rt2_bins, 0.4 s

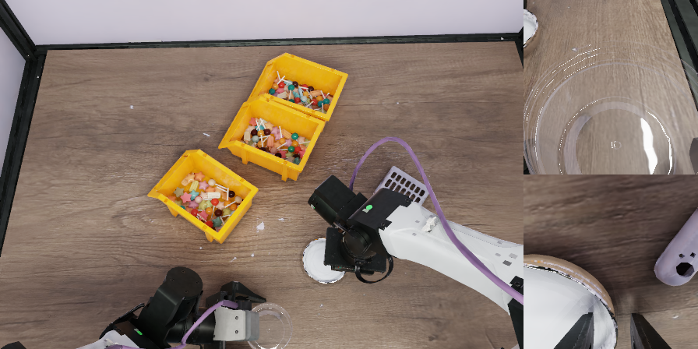R 228 -106 18, 0 0 -100, -17 -99 0, 21. L 116 60 26, -3 -87 -48, -100 2 3, 88. Camera 32 59 849, 41 -1 -91, -3 -100 0

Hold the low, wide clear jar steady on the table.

0 128 128 128 128 128 128 197 128 128 128 128 128 128 0
